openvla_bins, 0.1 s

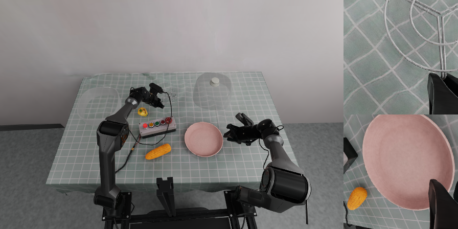R 266 105 854, -47 23 86, 74 63 24, 19. L -70 -63 1027, 39 15 91, 76 50 -41, 4. Camera 884, -2 -54 -84

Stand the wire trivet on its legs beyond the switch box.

129 132 127 127 128 126 51 128 130 131 129 127 129 0
